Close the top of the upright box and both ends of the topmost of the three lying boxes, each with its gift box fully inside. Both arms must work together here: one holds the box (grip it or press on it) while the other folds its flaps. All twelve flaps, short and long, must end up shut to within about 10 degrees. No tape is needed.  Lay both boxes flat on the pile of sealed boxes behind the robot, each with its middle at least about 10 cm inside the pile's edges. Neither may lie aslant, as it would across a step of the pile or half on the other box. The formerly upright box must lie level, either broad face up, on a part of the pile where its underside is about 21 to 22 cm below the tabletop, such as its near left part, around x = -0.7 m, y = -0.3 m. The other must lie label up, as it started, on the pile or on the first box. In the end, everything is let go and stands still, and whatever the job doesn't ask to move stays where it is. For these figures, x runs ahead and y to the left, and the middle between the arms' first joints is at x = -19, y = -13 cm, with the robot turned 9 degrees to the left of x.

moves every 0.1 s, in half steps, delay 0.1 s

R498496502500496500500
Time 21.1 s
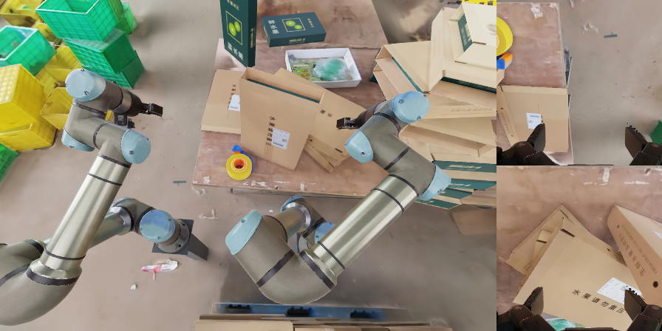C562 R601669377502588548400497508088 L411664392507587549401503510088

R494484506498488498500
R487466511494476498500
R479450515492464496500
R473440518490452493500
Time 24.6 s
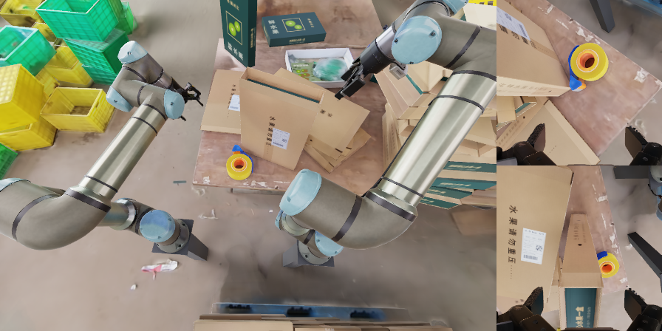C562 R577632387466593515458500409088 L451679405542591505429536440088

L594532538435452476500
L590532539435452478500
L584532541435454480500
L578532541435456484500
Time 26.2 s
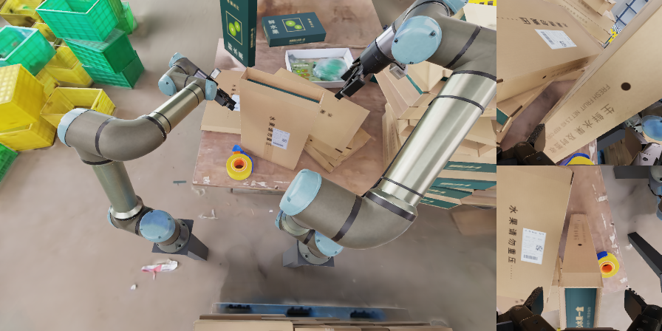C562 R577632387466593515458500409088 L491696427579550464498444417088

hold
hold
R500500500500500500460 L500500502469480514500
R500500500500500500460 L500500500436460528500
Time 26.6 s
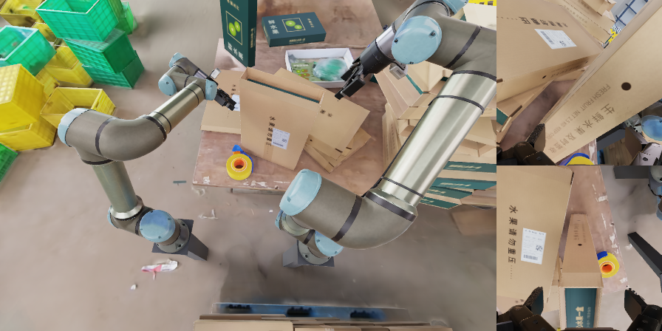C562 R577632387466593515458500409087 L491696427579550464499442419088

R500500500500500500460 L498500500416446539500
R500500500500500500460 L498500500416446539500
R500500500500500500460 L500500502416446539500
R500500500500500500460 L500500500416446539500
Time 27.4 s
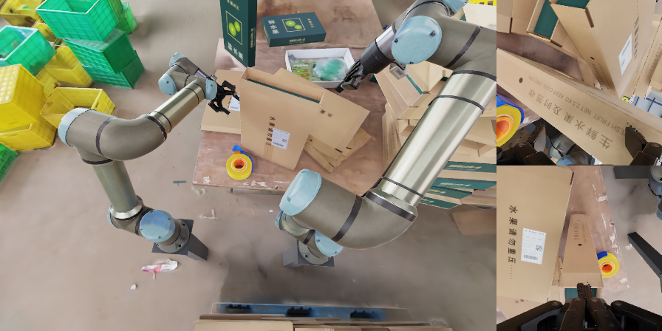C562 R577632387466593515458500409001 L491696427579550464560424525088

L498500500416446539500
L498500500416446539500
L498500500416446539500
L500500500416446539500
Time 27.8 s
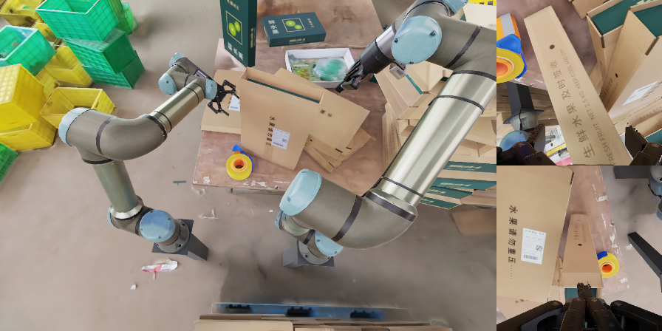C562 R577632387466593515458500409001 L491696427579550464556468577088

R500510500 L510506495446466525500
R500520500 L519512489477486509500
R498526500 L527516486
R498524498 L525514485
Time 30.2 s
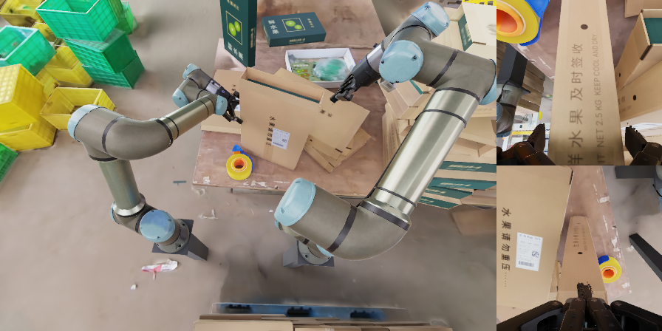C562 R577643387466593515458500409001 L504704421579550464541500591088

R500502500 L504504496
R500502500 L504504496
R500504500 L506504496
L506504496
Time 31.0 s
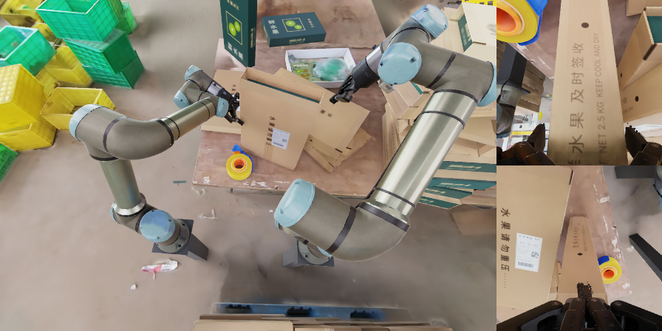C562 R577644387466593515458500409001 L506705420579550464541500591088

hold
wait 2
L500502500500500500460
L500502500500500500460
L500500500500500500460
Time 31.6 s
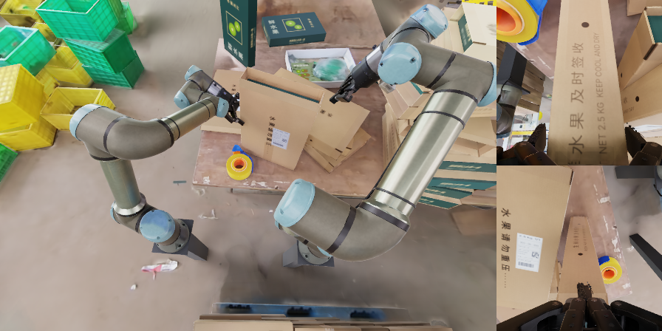C562 R577644387466593515458500409001 L506705420579550464541500591080

L500500500500500500460
L500500500500500500460
L500500500500500500460
hold
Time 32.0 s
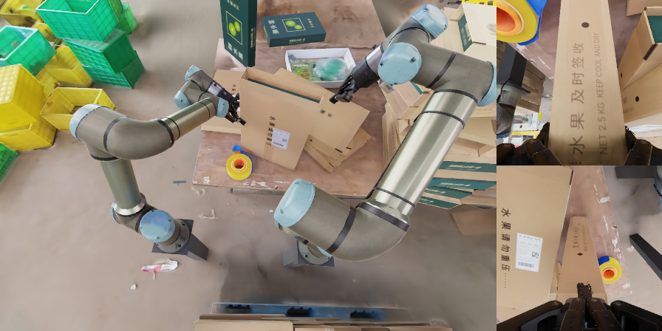C562 R577644387466593515458500409001 L506706420579550464541500591074

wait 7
R494510504
R486520507
R481526509
R484518505
R482510507
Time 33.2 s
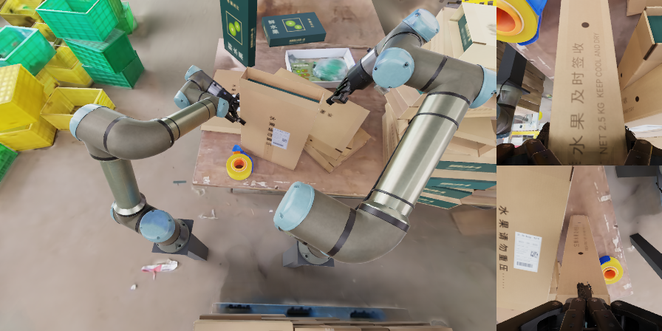C562 R575648388466593515458500409001 L506706420579550464541500591074

R475504511
R469504514
R469506514
R469506512
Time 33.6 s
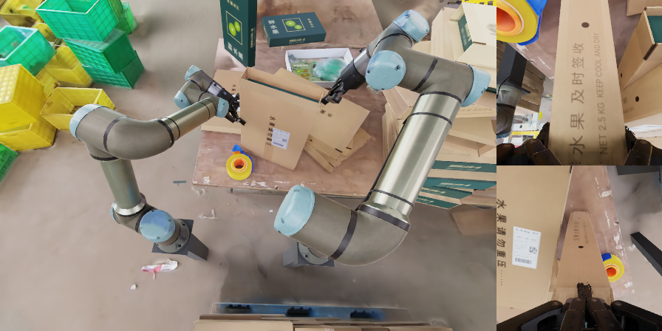C562 R571649390466593515458500409001 L506706420579550464541500591074

R481502509
R481502509
R477502511
R469502512
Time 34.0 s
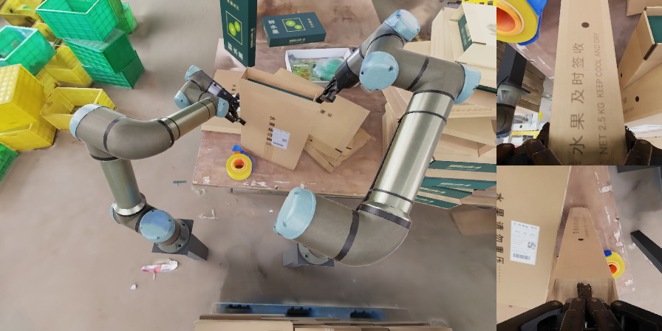C562 R567649392466593515458500409001 L506706420579550464541500591074

R469504512
R471504514
R481504509
R481500509
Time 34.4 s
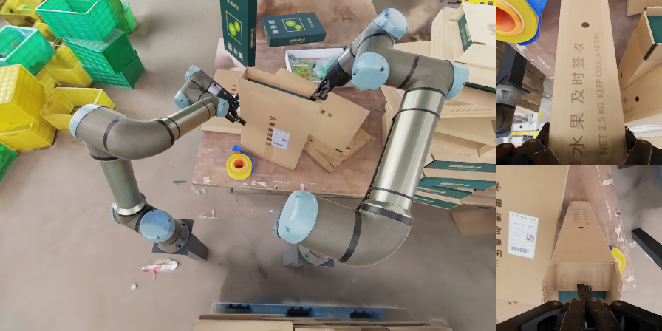C562 R561650395466593515458500409001 L506706420579550464541500591074

R477496509
R471492514
R471490514
R471490514
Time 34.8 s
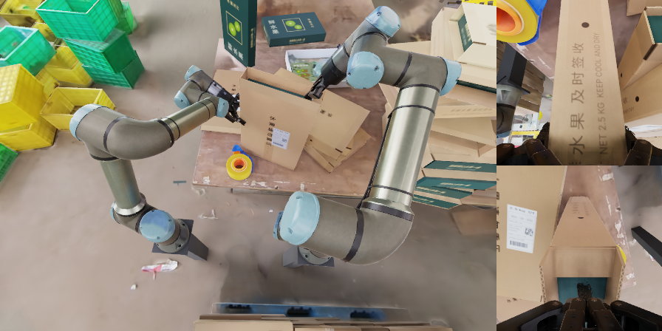C562 R557650397466593515458500409001 L506706420579550464541500591074

R471492512
R473492512
R475492513
R473492512
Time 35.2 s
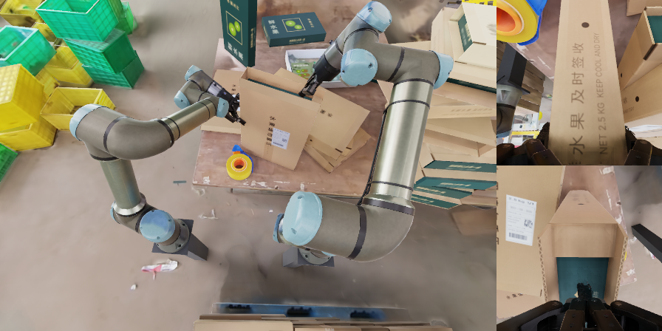C562 R552648399466593515458500409001 L506706420579550464541500591074

R473494512
R471494512
R471494514
R471494514
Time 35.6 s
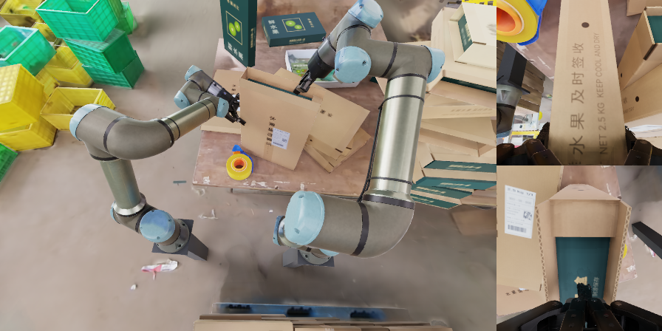C562 R547647401466593515458500409001 L506706420579550464541500591074

R471494514
R471494512
R471494514
R471494514
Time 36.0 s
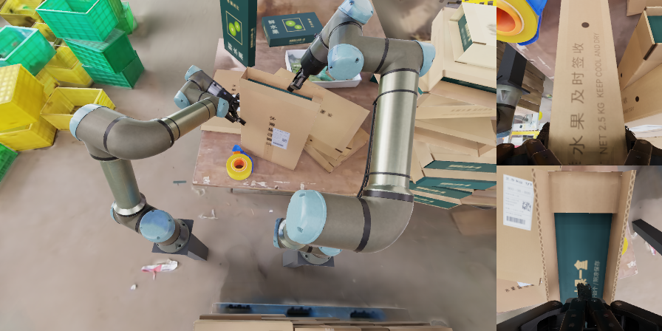C562 R541646404466593515458500409001 L506706420579550464541500591074

R471494514
R471494512
R471494514
R471494514
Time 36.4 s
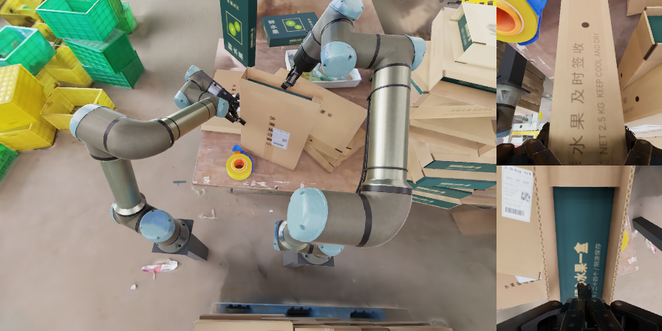C562 R536646406466593515458500409001 L506706420579550464541500591074

R471494514
R471494512
R471494514
R481494509
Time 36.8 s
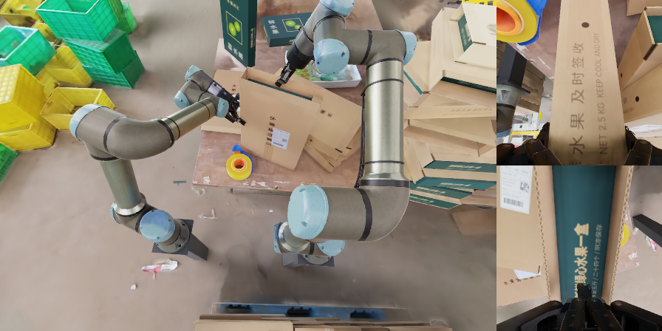C562 R531645409466593515458500409001 L506706420579550464541500591074

R481494509
R477494511
R471494514
R471494514
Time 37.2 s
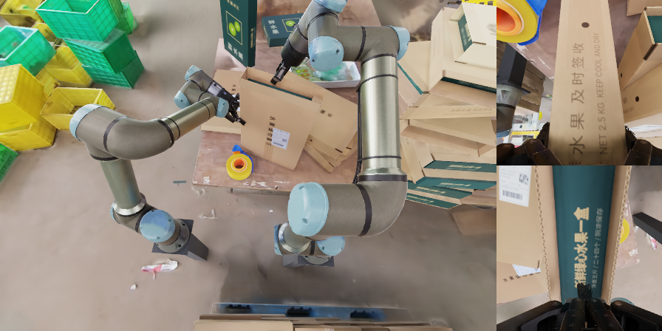C562 R526644411466593515458500409001 L506706420579550464541500591074

R471494512
R471494514
R471494514
R471494514
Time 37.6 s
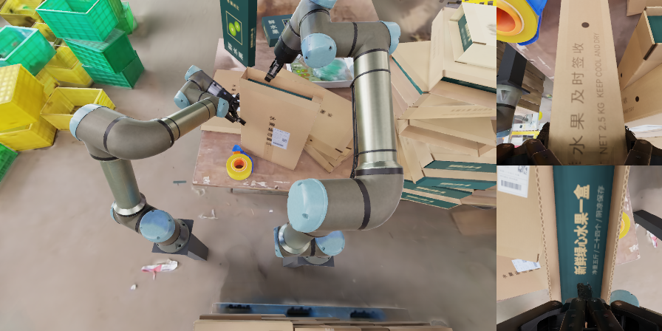C562 R521643413466593515458500409001 L506706420579550464541500591074

R471494512
R471494514
R471494514
R471494514
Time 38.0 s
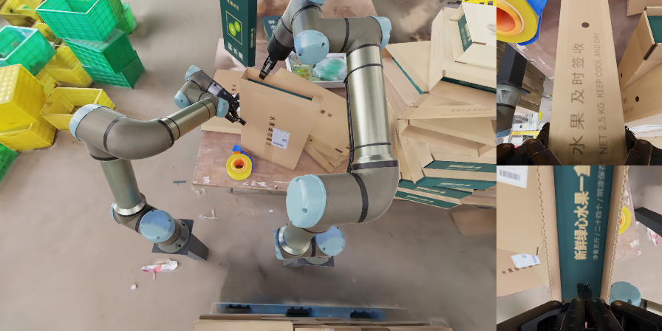C562 R516642416466593515458500409001 L506706420579550464541500591074

R471494512
R471494514
R471494514
R471494514
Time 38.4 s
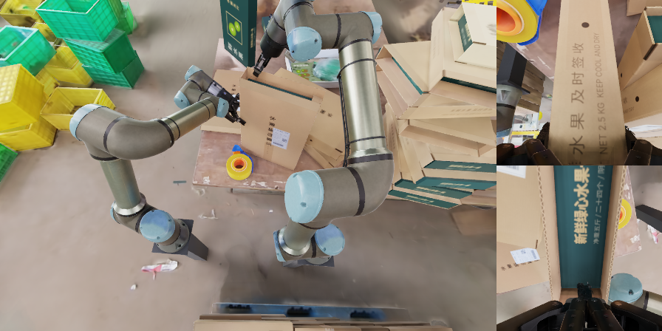C562 R510641418466593515458500409001 L506706420579550464541500591074

R481496509
R481498509
R477500511
R469500514
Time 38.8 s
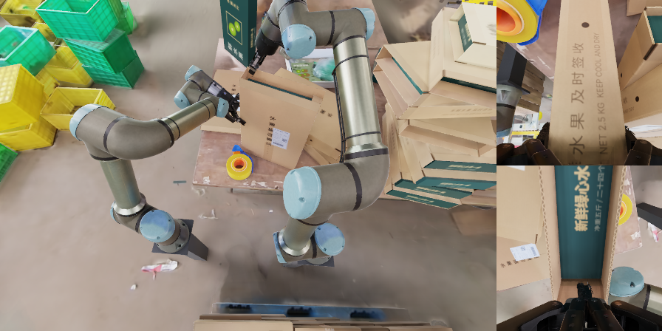C562 R506641420466593515458500409001 L506706420579550464541500591074

R471498514
R471498514
R471498514
R479500509
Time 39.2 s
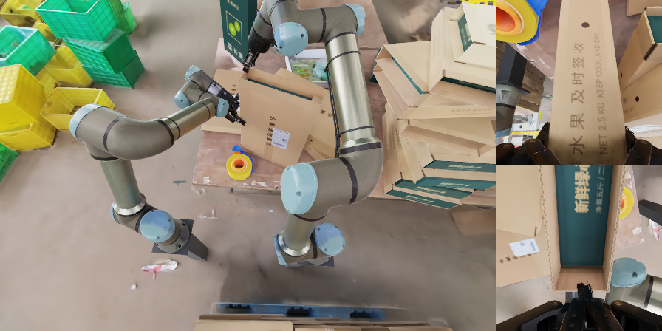C562 R501641422466593515458500409001 L506706420579550464541500591074

R479498509
R477500511
R471500514
R471500514
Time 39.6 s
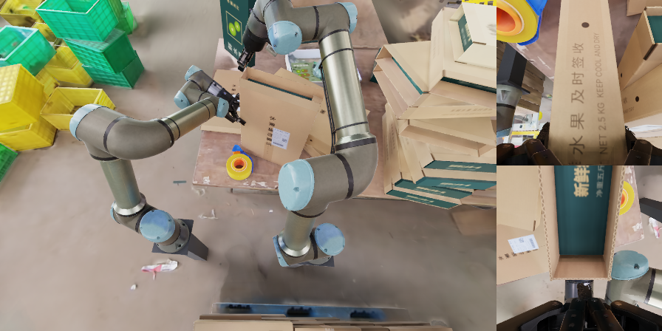C562 R497641424466593515458500409001 L506706420579550464541500591074

R471498514
R471498514
R481500509
R490512503
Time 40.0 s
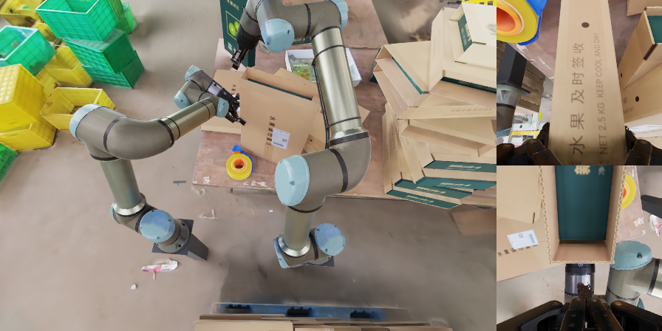C562 R491641427466593515458500409001 L506706420579550464541500591074

R498524500
R498532500
R498530498
R498530498
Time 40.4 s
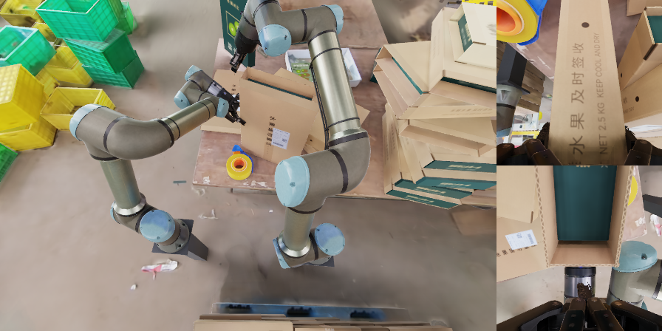C562 R490646427466593515458500409001 L506706420579550464541500591074

R500522498
R510510495
R523502489
R531500486
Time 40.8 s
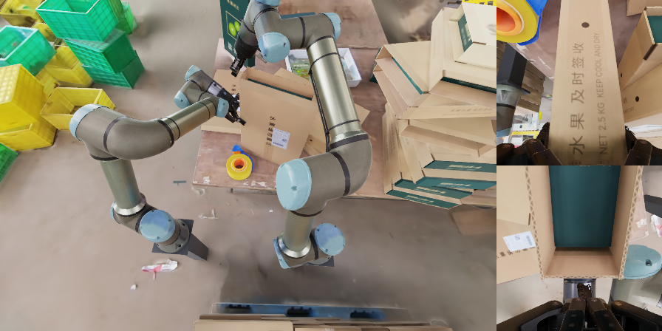C562 R491649427466593515458500409001 L506706420579550464541500591074

R531502486
R529500486
R521500491
R521500491
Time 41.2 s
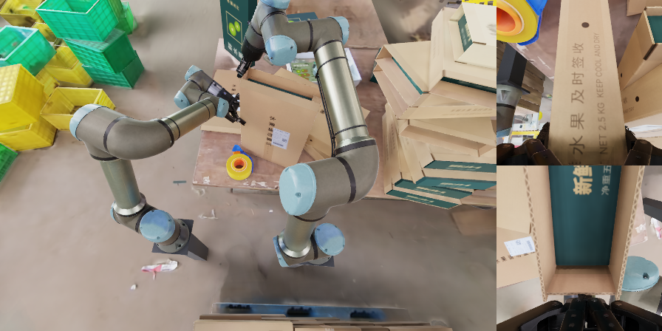C562 R496650424466593515458500409001 L506706420579550464541500591074

R523502489
R531500486
R531500486
R531500486
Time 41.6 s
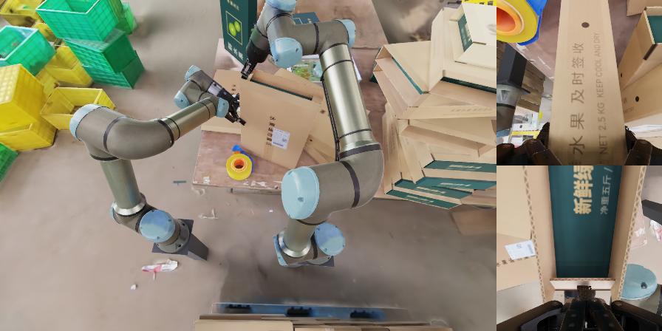C562 R501650423466593515458500409001 L506706420579550464541500591074

R525500487
R540478474
R557458459
R571442448
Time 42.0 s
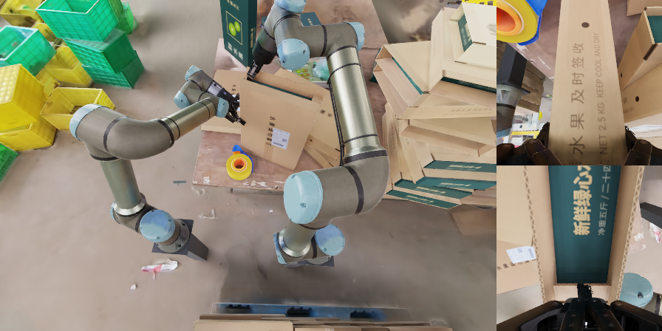C562 R507648419466593515458500409001 L506706420579550464541500591074

R571442450
R549460457
R528482464
R512500469
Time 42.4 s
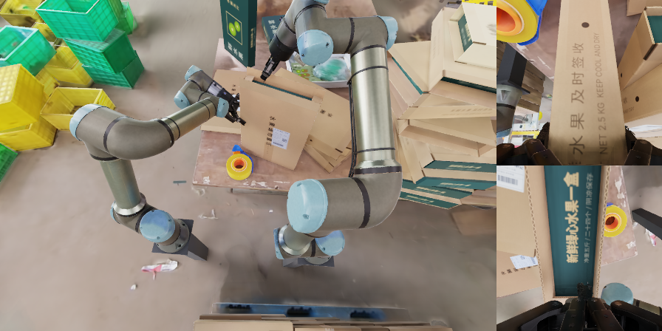C562 R518640411466593515458500409001 L506706420579550464541500591074

R514502471
R514500469
R512500473
R512500471
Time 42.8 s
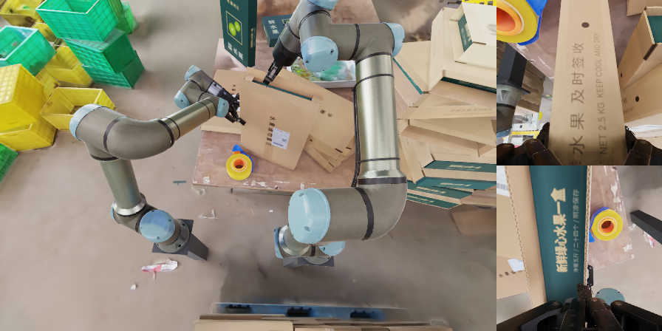C562 R520640405466593515458500409001 L506706420579550464541500591074

R512502471
R514502469
R514502469
R514500469
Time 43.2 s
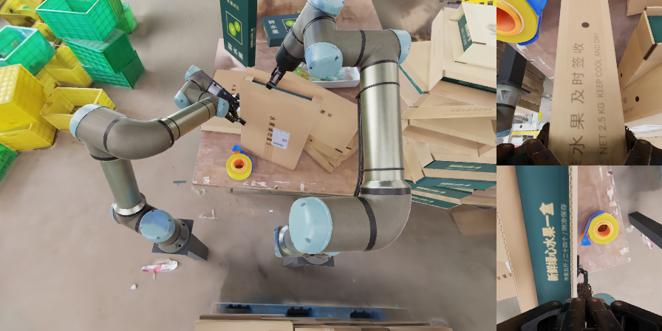C562 R522641400466593515458500409001 L506706420579550464541500591074

R512500473
R507512486
R504524496
R502530504
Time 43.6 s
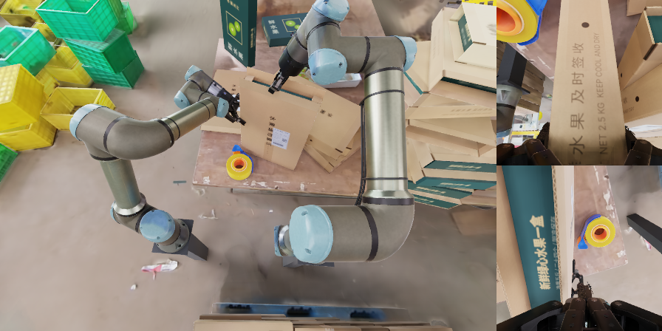C562 R524642396466593515458500409001 L506706420579550464541500591074

R502530504
R502524502
R507516510
R511508521
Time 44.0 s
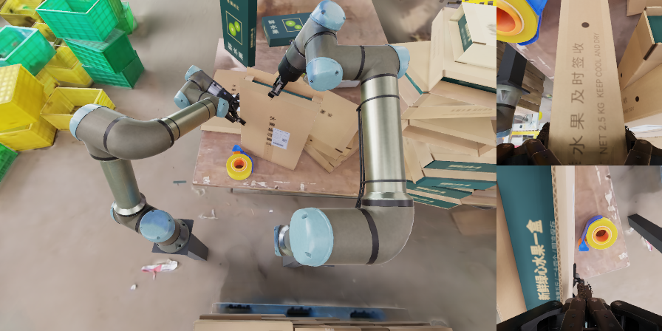C562 R524647397466593515458500409001 L506706420579550464541500591074

R514508529
R512506529
R514506529
R514506531
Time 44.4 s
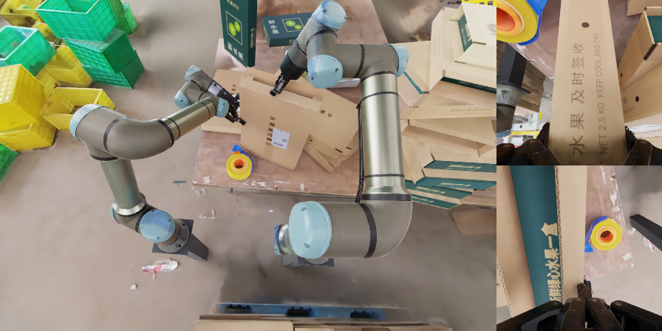C562 R527649401466593515458500409001 L506706420579550464541500591074

R514506531
R512506529
R516460535
R521416543
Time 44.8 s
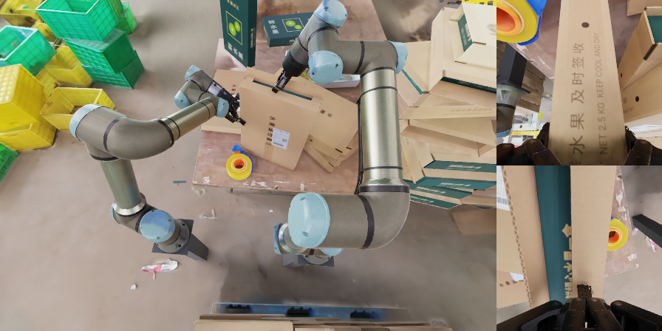C562 R529650407466593515458500409001 L506706420579550464541500591074

R521426543
R516474535
R514504529
R514502531
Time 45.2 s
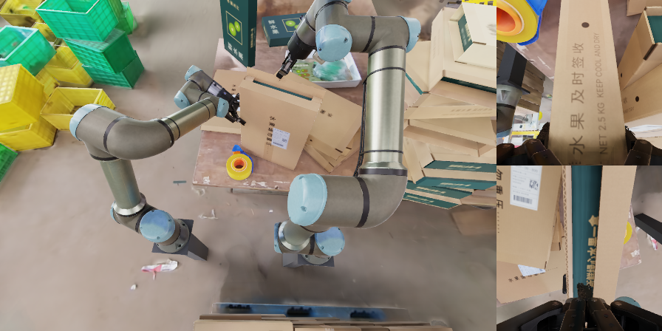C562 R532640414466593515458500409001 L506706420579550464541500591074

R514502531
R514502531
R514502529
R512502527
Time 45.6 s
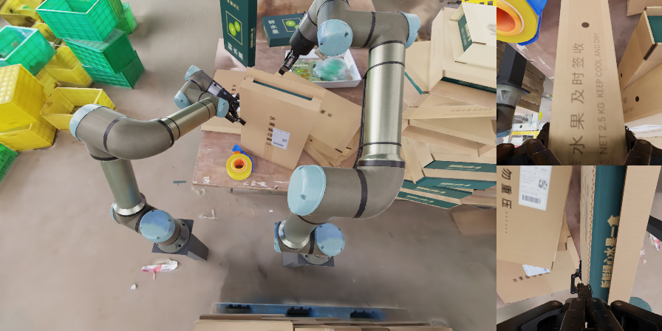C562 R535641420466593515458500409001 L506706420579550464541500591074

R507512512
R502522502
R498532494
R498530496
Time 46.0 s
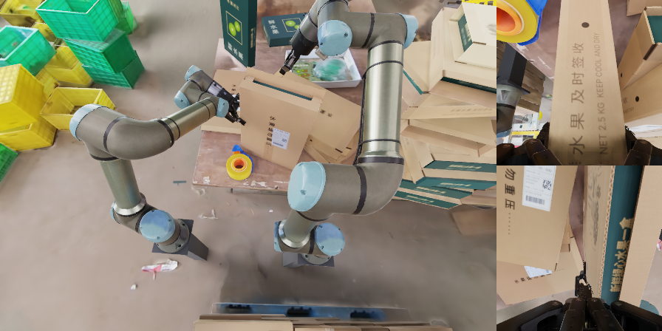C562 R536644422466593515458500409001 L506706420579550464541500591074

R498522496
R495514488
R491508479
R488508473
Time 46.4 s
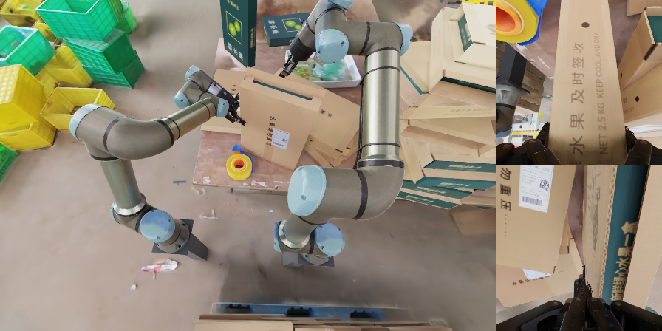C562 R535648420466593515458500409001 L506706420579550464541500591074

R489506477
R491506479
R493504482
R493504484
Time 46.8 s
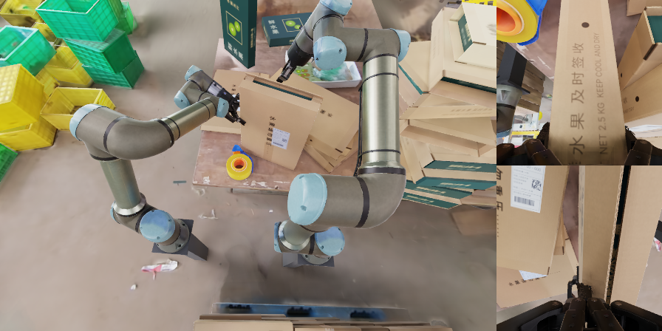C562 R534649417466593515458500409001 L506706420579550464541500591074

R493504486
R493504486
R495504486
R495502488
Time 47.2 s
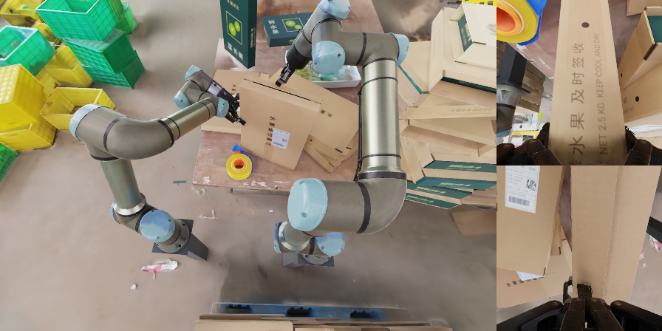C562 R532650414466593515458500409001 L506706420579550464541500591074

R497502490
R496502492
R496502492
R496502492
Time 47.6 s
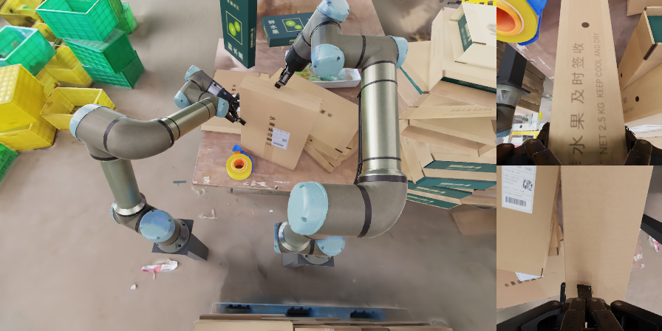C562 R532651412466593515458500409001 L506706420579550464541500591074

R496502492
R498500494
R498500496
R498500496
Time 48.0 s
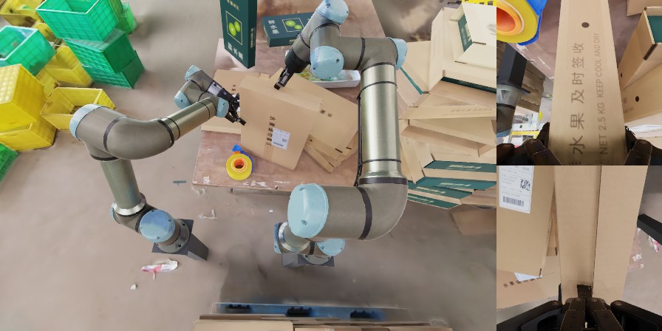C562 R531651411466593515458500409001 L506706420579550464541500591074

R498500494
R498500494
R498500494
R496500494
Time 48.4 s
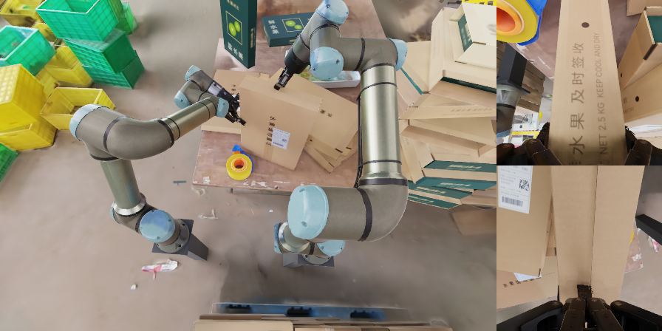C562 R531651411466593515458500409001 L506706420579550464541500591074

R496500492
R496500494
R498500494
R498500494
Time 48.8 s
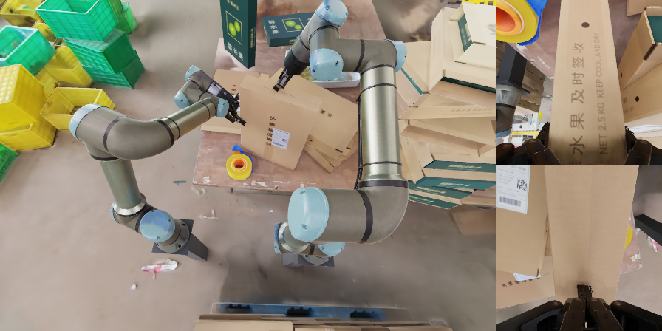C562 R530651410466593515458500409001 L506706420579550464541500591074

R498500494
hold
hold
hold
